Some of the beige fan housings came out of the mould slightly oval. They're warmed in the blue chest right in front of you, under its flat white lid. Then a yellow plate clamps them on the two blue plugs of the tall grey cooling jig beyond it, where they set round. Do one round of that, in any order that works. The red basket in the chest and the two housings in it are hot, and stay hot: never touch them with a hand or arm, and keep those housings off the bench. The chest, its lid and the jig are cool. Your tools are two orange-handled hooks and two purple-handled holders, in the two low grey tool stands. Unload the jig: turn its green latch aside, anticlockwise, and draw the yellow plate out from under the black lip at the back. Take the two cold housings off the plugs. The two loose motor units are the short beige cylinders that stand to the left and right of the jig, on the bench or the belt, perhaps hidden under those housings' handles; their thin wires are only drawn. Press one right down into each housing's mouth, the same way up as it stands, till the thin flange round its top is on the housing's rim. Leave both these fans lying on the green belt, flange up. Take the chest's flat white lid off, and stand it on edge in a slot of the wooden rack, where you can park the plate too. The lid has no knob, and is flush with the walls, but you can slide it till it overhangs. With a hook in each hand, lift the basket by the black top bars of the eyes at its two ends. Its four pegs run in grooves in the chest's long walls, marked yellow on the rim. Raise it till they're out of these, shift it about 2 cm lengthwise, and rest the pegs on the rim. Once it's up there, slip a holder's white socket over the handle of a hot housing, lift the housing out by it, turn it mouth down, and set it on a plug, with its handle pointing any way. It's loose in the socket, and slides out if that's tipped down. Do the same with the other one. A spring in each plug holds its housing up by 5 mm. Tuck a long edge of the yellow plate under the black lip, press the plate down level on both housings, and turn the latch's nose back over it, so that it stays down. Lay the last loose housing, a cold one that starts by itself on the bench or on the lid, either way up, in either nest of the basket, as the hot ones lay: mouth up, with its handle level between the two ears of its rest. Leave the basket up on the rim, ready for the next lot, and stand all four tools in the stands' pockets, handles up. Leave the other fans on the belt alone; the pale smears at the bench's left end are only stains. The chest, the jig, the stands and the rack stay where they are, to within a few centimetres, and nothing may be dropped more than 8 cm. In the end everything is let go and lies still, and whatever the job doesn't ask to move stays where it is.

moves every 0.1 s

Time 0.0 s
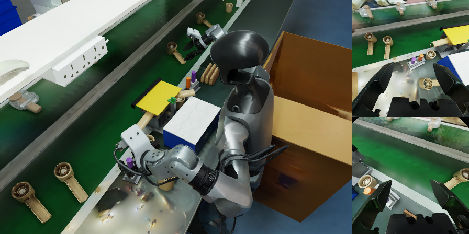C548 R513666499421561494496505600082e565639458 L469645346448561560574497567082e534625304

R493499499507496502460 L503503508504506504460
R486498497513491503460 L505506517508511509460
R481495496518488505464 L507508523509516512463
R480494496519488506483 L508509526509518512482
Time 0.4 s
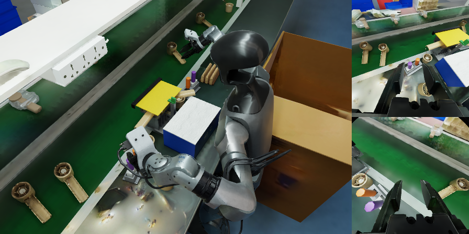C548 R508666498419558495487491599035e564641458 L470646351450549572582499558034e536629303

R480494496520489506494 L508510527508519512493
R480495495520490506500 L508510527508519512500
R481494494521490507500 L508510527506520512500
R482494493521490508500 L508510527506520512500
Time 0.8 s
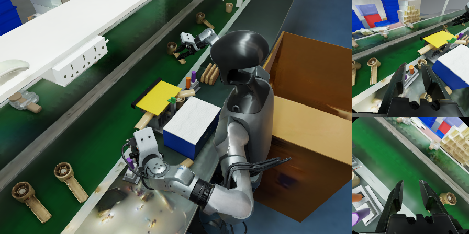C548 R502665497415553498477467591032e564644457 L473648360461534586592507539030e535635303

R483492492521490508500 L508509527505520512500
R483492491520490508500 L508509527504520512500
R485492489520490509500 L508509527502520512500
R486493488520490509500 L508508527501521513500
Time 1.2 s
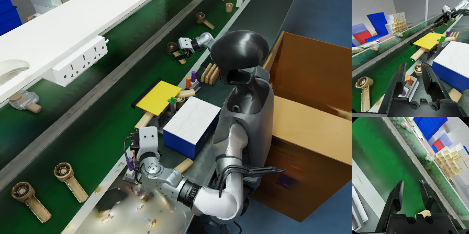C548 R496664494411546500471444578032e565647456 L475650370478524594596519518030e528638304

R488491486520490510500 L508508526499521512500
R489490485519490510500 L508508525497521512500
R491491483519490511500 L509507524496520512500
R493490481519490511500 L509507524495519512500
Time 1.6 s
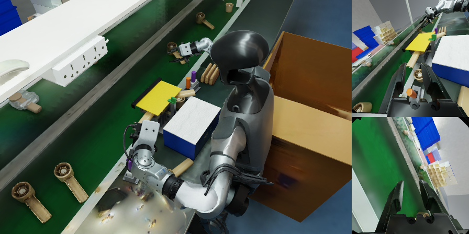C548 R493662490407536499470425559032e567650455 L476651379497524597593535494030e519638308

R496490479518489511500 L509507523493518512500
R497489478518488511500 L508507523492518512500
R500490476517487512500 L508508522491518512500
R502490474516487512500 L509510521490517512500
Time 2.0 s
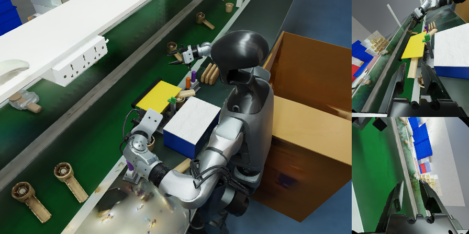C548 R492660483404526492473411538032e569652454 L479650388513531594582550472030e509638314

R506491471515486511500 L509512519489516511500
R508489470514485511500 L508511518488516511500
R512490468513483510500 L506508518488516512500
R515490468512482510500 L506508518488516512500
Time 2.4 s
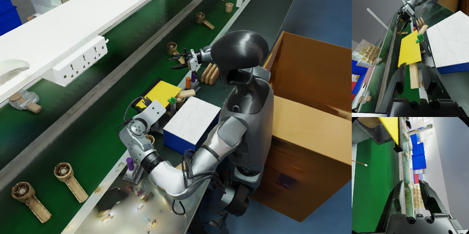C548 R495658472404517477478404518032e572653453 L482652396526544586566557451030e502642321

R518494465510481509500 L505507518488515513500
R520496464508481508500 L505505517488515513500
R514497476505487505500 L502504510491509510500
R513499475502487504500 L502503510491508510500
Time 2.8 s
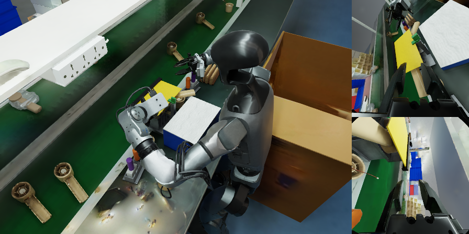C548 R500658460410514459483402505032e574653453 L484654402533556576549558435030e496643330

R515503471501486502500 L503501512492509512500
R514504474500487502500 L503498513494509511500
R512506474496488503500 L503501512493509513500e491487516
R510508475492489503500e498504498 L504500515492511516500e490484519
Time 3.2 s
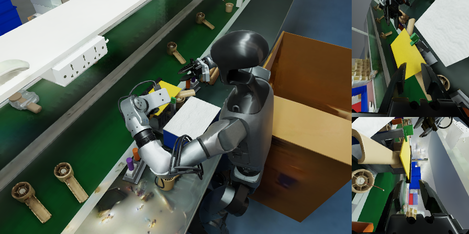C548 R504660451417511445485401504032e575654452 L486654407533566567534558426030e492641336

R507506484494493502500e500501499 L506500518491513518500
R504503493497496501500 L506502517491513518500
L505500515492513518500
R500499502 L505499514492513519500
